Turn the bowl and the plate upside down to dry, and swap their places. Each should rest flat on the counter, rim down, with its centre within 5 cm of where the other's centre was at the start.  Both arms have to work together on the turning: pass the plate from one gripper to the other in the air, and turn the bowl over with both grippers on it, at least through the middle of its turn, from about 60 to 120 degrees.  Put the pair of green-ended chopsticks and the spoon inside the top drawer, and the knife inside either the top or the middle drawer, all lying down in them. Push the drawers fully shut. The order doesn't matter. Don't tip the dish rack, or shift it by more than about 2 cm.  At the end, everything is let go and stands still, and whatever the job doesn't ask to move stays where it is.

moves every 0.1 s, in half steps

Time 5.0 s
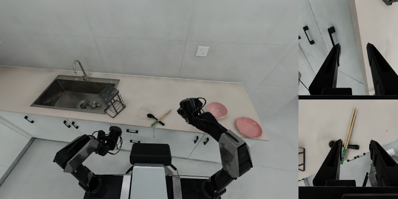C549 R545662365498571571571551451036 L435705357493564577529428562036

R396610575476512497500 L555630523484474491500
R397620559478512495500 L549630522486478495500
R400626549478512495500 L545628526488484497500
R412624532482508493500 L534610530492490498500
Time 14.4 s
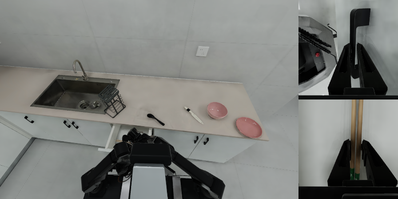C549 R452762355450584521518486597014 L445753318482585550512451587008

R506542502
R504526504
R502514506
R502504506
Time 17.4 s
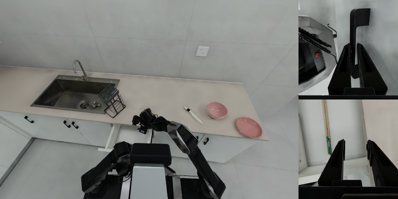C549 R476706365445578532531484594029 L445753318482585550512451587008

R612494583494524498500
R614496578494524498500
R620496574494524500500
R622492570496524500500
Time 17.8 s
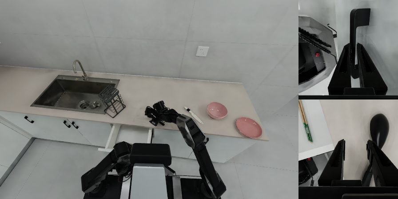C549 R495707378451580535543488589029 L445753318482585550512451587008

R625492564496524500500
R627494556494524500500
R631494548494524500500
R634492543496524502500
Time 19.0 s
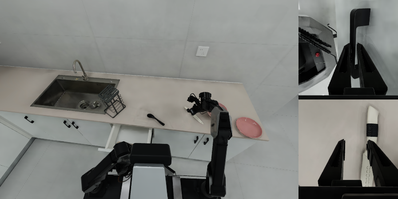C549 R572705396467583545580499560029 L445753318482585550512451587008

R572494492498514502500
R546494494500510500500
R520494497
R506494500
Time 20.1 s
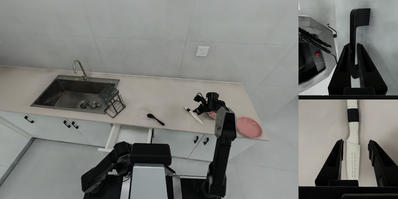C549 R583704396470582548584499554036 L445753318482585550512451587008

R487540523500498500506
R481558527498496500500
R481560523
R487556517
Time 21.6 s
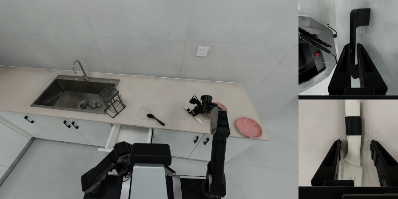C549 R579718402469582547583500556039 L445753318482585550512451587008

R498504498
hold
hold
hold
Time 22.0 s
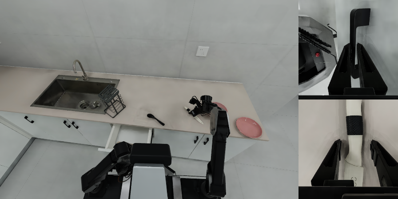C549 R579718402469582547583500556039 L445753318482585550512451587008

R500500500500500500461
R500500500500500500461
R500500500500500500475
R500500500500500500482
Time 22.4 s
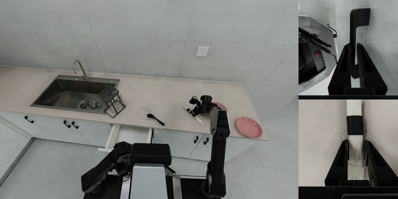C549 R579718402469582547583500556019 L445753318482585550512451587008

R500500500500500500482
R500500500500500500482
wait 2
R500484502
R500468502
R480436507502496500490
R460414508504494500490
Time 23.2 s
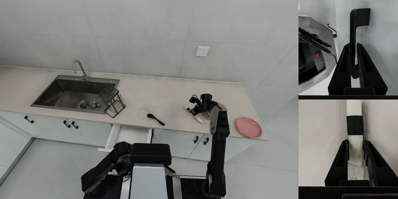C549 R577713401468584544583502556019 L445753318482585550512451587008

R413430512508486500490
R378460510508480500490
R358490499504474500490
R355504493504474500490
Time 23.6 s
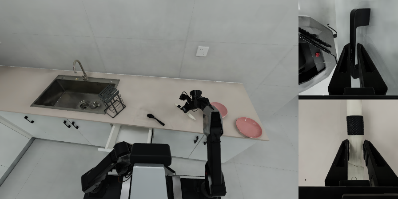C549 R555706402462582543575499567019 L445753318482585550512451587008

R361506487504476502490
R361504481504476502490
R362506471504478502490
R362506467504478502490
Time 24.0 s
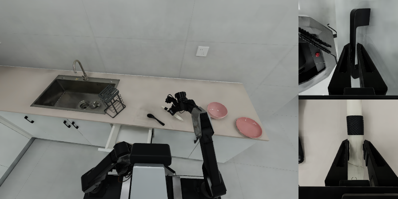C549 R532707399456580540565498576019 L445753318482585550512451587008

R366506457502476500490
R367504453504476502490
R369504446504476502490
R373504440504478502490
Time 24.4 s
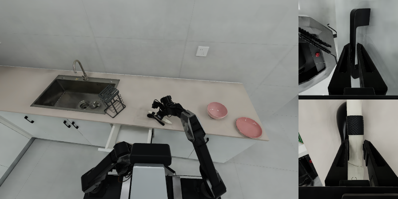C549 R503708389449579534552497586019 L445753318482585550512451587008

R374506432502478502490
R378504428504476504490
R384506420502476504490
R388504415502478502490
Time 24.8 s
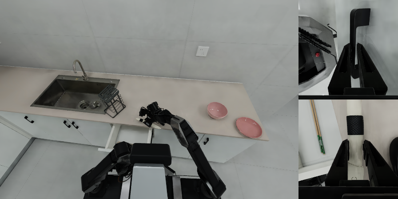C549 R481710374443578527539497592019 L445753318482585550512451587008

R391506411502478502490
R393506407502478504490
R399518409502480502490
R406532413500480500490
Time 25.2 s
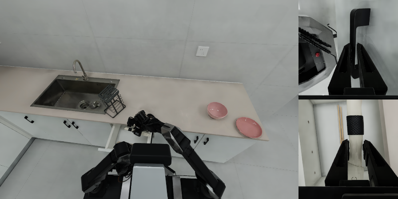C549 R463711359439577521528496596019 L445753318482585550512451587008

R420566430496484496490
R433588451496490494490
R457610476494494490490
R474622491494498490490
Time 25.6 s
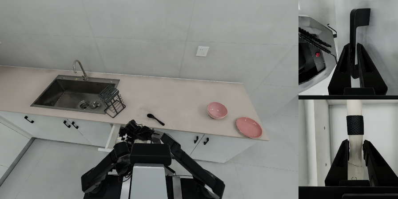C549 R449725348440579513519498598019 L445753318482585550512451587008

R488624497494500490490
R494624496494500492490
R500612500
R502606498
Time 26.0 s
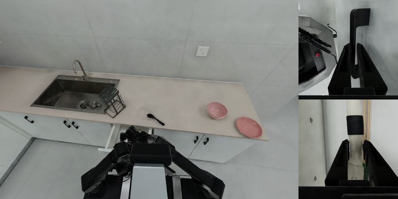C549 R448750348444582511519500598019 L445753318482585550512451587008

R506592496
R506580496
R504560496
R502544498
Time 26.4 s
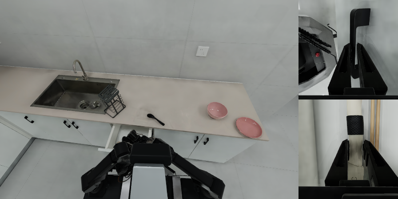C549 R449765348445583510519501598019 L445753318482585550512451587008

R500526498
R496512502
R496500502
R496494502
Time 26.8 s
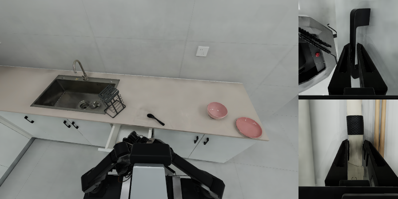C549 R449768347445583510519501598019 L445753318482585550512451587008

R496494502
R498496502
R496494502
R498496502
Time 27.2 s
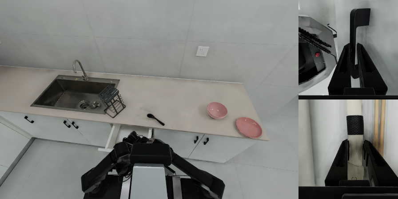C549 R449768348445583510519501598019 L445753318482585550512451587008

R498496500
hold
hold
hold
hold
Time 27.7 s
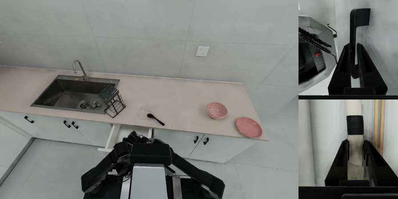C549 R449768347445583510519501598019 L445753318482585550512451587008

hold
hold
R500500500500500498514
R500500500500500498512
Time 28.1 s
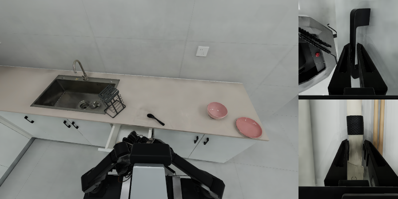C549 R449767348444583510519501598024 L445753318482585550512451587008

R500486500500500500510
R500476500
R504436502
R504400504
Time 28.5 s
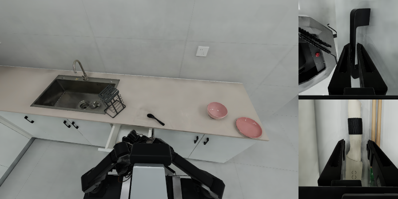C549 R449761347445583510519501598029 L445753318482585550512451587008

R508368506
R510354509504500504500
R518348509506500508500
R522348509506502510500
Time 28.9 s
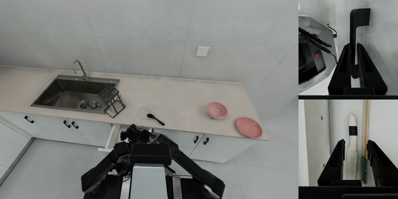C549 R451735347443581511518499598029 L445753318482585550512451587008

R537352516506504510500
R545354522508506510500
R570382547504514504500
R587404566502520498500
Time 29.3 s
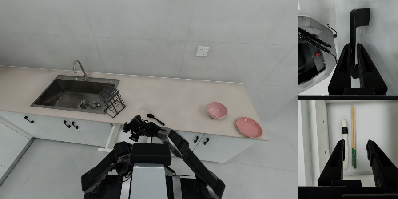C549 R458713350439578516521497598029 L445753318482585550512451587008

R602440587498526492500
R607466593496528490500
R613482591493530488500
R616490586491530486500
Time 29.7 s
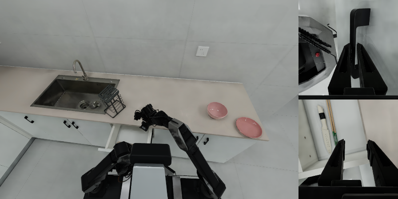C549 R480704367449583523540499592029 L445753318482585550512451587008

R620488578491530486500
R622492572491530486500
R613496556491526488500
R600496545492524490500
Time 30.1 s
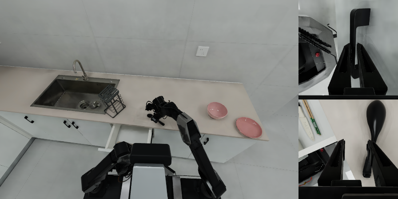C549 R501701379460588527555500583029 L445753318482585550512451587008

R572498528494516492500
R549500520496510494500
R524504509498506496500
R512506503
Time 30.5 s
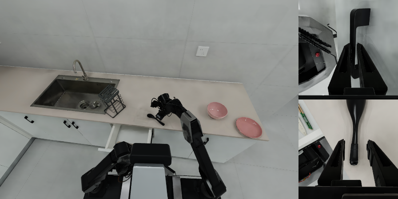C549 R509701382464589527560500580029 L445753318482585550512451587008

R506506502
R506504502
R504504502
R504502502
hold
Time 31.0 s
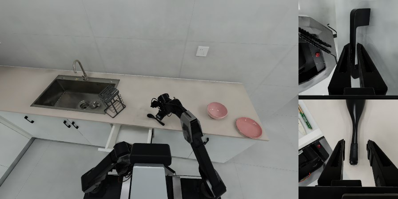C549 R509701382464589527561500580029 L445753318482585550512451587008

hold
R502504500
hold
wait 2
R496512504
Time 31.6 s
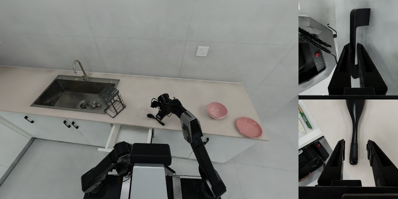C549 R509701382465590527561500579029 L445753318482585550512451587008

R493522510
R487540515
R481552517
R483554513
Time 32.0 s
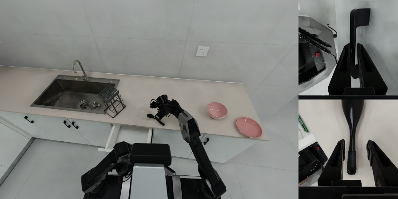C549 R508708385465589528562500579029 L445753318482585550512451587008

R488550507
R492538502
R492530500
R492520498
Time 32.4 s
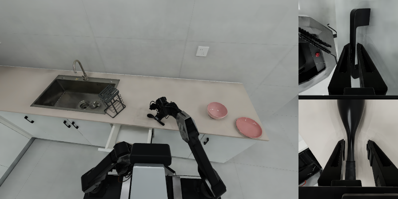C549 R507715387465590528562500579029 L445753318482585550512451587008

R492514496
R494506496
R494502498
R494500498
R494502496
R496500496
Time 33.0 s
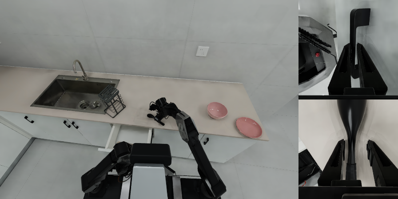C549 R506717387465590527562500579029 L445753318482585550512451587008

R496498496
R496498498
hold
hold
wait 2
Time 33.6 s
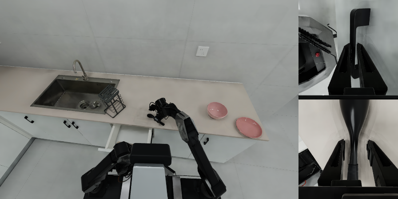C549 R506717386465590527561500579029 L445753318482585550512451587008

R500500500500500500471
R500500500500500500471
R500500500500502500484
R500500500500500500490
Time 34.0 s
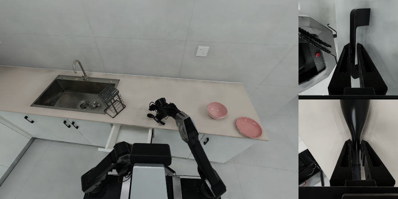C549 R506717386465590527562500579011 L445753318482585550512451587008

R500500500500500500490
R500500500500500500490
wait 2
R500484498
R502466498
R483438487504494502490
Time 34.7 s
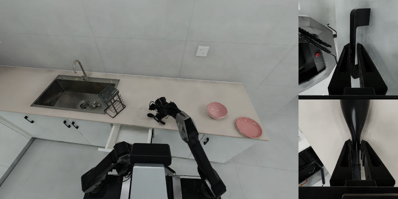C549 R506714386466590526562500579011 L445753318482585550512451587008

R465422474508488502490
R422450452516478499490
R387482442522470499490
R378512416518464499490
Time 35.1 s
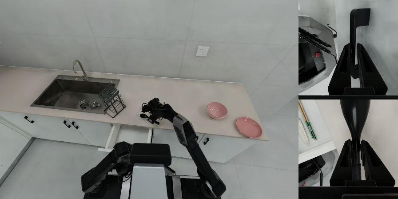C549 R490706377461587531549491587011 L445753318482585550512451587008

R385524408518464497490
R403530405518468497490
R407528404518468501490
R420556422512472497490
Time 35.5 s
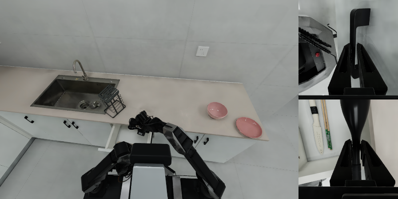C549 R471712360455583532528480594011 L445753318482585550512451587008

R431582443508478494490
R455608484500488490490
R477630511493496486490
R493632530491500488490
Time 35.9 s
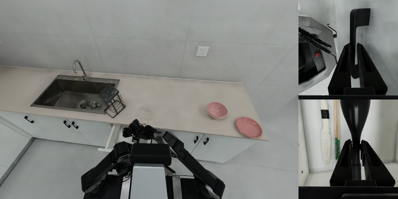C549 R461730356456585529519477596011 L445753318482585550512451587008

R502630534494502490490
R510624532496502492490
R513620529496502494490
R513604521
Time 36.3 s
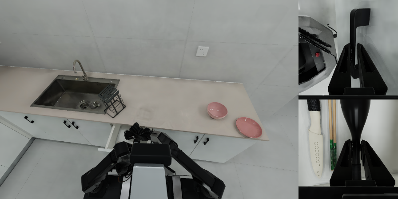C549 R462751361460588527518479596011 L445753318482585550512451587008

R513588517
R508566510
R506548508
R504530506
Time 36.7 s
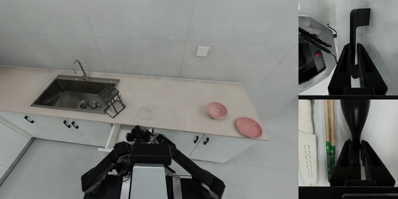C549 R463764362461588526518480596011 L445753318482585550512451587008

R502518506
R502506506
R502500506
R502502506
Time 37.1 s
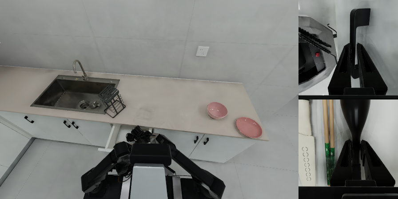C549 R463764362460588526519479596011 L445753318482585550512451587008

R504502506
R504502504
R504502504
hold
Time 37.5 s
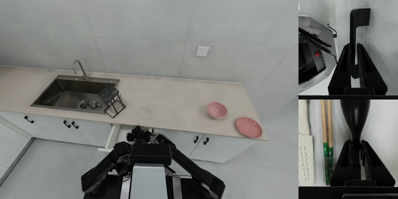C549 R463765363460588526519480596011 L445753318482585550512451587008

hold
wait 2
R500498500500500500517
R500498500500500500517
R500484500500500500514
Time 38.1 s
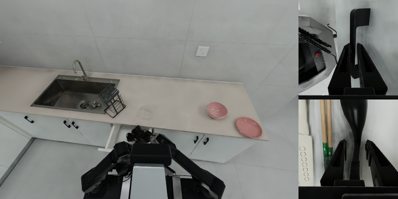C549 R463765363460588526519480596026 L445753318482585550512451587008

R500468500
R502428492
R501392488
R503360478504500506500
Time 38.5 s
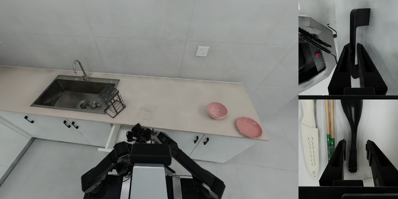C549 R465753361461589526519481596027 L445753318482585550512451587008

R503346472506500508500
R508342466506498510500
R508340462509498512500
R533348476505510514500
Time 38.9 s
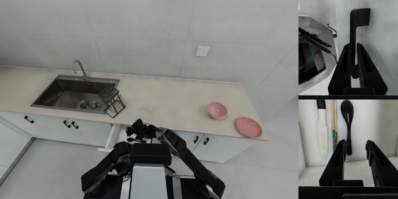C549 R468726356456585529521479595027 L445753318482585550512451587008

R550354490501520516500
R577390526489540517500
R599420559481556517500
R614456582475564515500
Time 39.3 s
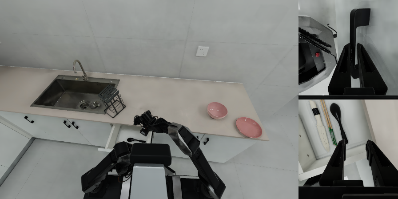C549 R479707360455583534545489588027 L445753318482585550512451587008

R616480582471566513500
R614486580473568515500
R616488578475568515500
R622490568473568515500
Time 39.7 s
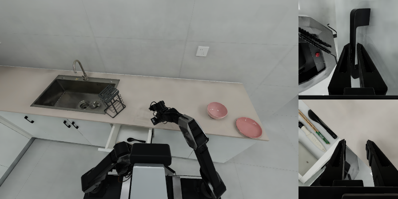C549 R504704377463586536584514552027 L445753318482585550512451587008

R623490566473568517500
R629492558475568517500
R631494552475570517500
R634492539475570519500
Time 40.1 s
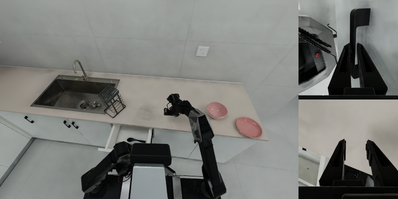C549 R529702387469588536595532503027 L445753318482585550512451587008

R634490535477570519500
R637490525477572519500
R637490519477572521500
R639490507477574523500
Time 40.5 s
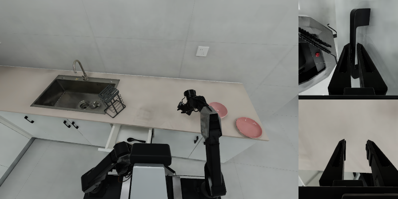C549 R555700392473590535577542452027 L445753318482585550512451587008

R640490503477574523500
R640488493479574523500
R640488489481576523500
R637488475479576523500
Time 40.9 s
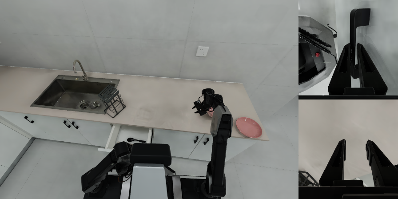C549 R578698391476591535539542418027 L445753318482585550512451587008

R635486469479576523500
R632486461481578525500
R632488455481578527500
R616488452483570525500
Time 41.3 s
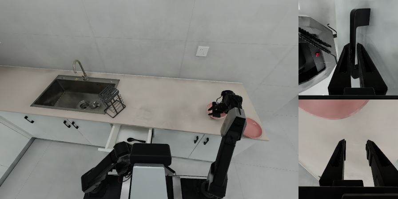C549 R606695383478591534477529407027 L445753318482585550512451587008

R600488455487562521500
R564494467491542514500
R539496478494526508500
R518500491498512504500
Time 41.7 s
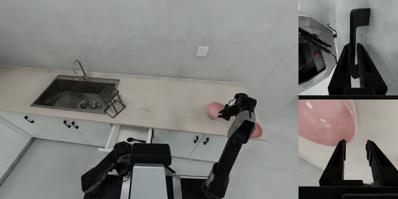C549 R619694377479591535450521416027 L445753318482585550512451587008

R502502498
R498500500
R496500500
hold
hold
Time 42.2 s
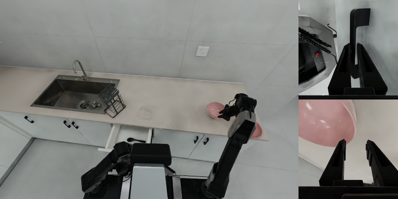C549 R619694377479591535449520416027 L445753318482585550512451587008

hold
hold
R498514504500500500509
R496528508500500500509
R495542512498502500505
